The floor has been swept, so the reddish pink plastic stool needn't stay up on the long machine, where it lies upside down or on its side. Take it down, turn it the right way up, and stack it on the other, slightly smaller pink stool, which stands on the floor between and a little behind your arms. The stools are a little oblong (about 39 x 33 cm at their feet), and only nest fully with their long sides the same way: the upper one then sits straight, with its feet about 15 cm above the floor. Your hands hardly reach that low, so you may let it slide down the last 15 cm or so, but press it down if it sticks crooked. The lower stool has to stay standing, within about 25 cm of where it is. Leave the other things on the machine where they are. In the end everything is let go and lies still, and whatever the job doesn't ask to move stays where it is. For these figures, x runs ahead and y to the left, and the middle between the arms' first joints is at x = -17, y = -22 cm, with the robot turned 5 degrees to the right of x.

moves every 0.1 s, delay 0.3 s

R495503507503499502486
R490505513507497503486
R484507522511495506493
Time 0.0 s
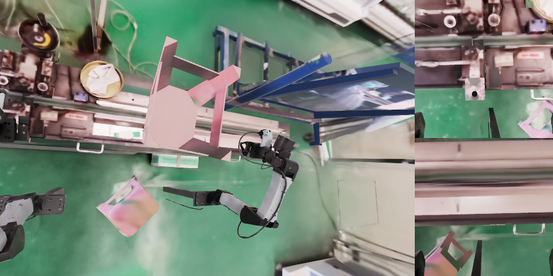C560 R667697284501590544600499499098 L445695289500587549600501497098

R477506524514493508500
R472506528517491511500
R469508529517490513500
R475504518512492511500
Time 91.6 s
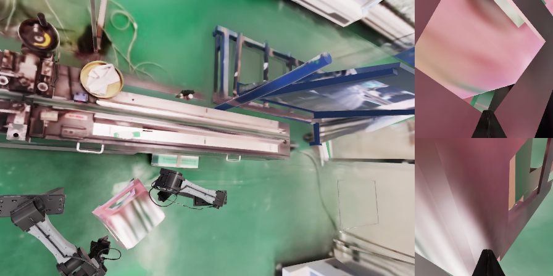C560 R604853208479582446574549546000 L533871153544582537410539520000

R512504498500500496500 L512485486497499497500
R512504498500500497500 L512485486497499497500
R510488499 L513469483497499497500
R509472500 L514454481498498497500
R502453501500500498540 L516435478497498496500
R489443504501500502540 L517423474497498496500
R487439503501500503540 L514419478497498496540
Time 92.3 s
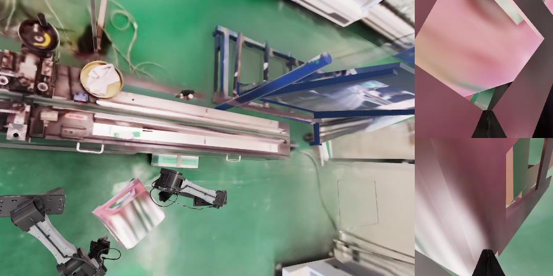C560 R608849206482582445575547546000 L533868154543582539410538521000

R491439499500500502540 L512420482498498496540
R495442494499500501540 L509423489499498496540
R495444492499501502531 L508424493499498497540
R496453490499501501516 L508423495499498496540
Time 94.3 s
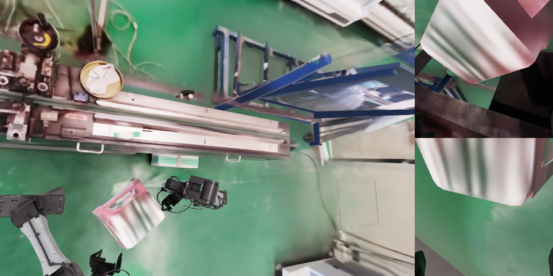C560 R604808205478581445574550544097 L535812148542582539409538519097

R501500496 L508483497499499496500
R501500497 L509483496498499496500
R501500498 L509483496498498496500
R501500498 L509483497498498496500
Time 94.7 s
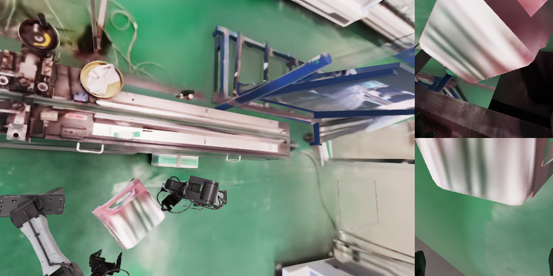C560 R604808205478581445574550544097 L535812149542582540409537519097

R500500498 L509483496498499496500
L509483496498499496500
L509483496498499496500
L508483496498499496500
L508483497499499496500
L508483497499499496500
L509483497499498496500
L509483497498498496500
L509483496498498496500
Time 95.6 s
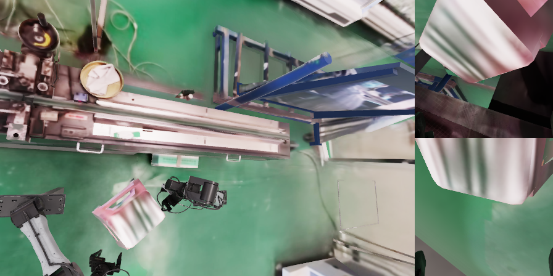C560 R604808205479581445575550544097 L535812149542582540409537519097

L509483496498499496500
L509483496498499496500
L509483496498499496500
L509483496498499496500
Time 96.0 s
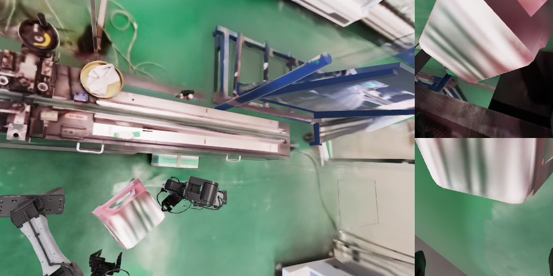C560 R604808205479580444575550544097 L535812149542582540409537519097

L509483496498499496500
L508483497499499496500
L508483497499499496500
L509483497498499496500
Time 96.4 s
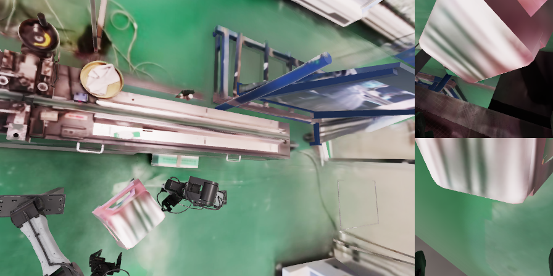C560 R604808205479580444575550544097 L535812149542582540409537519097

L509483496498498496500
L508483497499499496500
L509483496498499496500
L509483496498499496500
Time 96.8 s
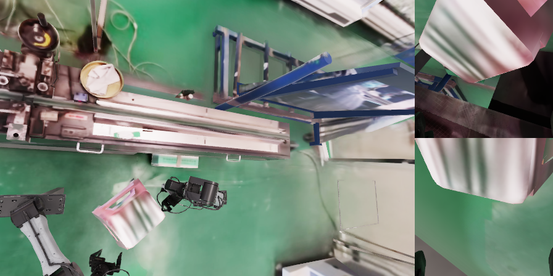C560 R604808205479580444575550544097 L535812149542582540409537520097

L509483497498498496500
L509483496498499496500
L509483496498499496500
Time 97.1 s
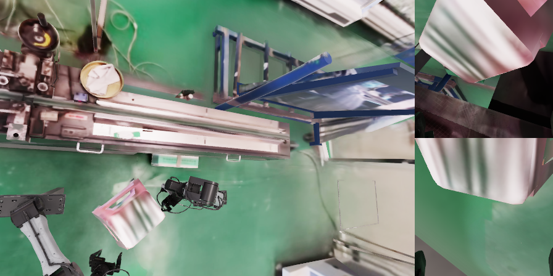C560 R604808205479580445575550544097 L535812149542582540409537520097

L508483496499499496500
done
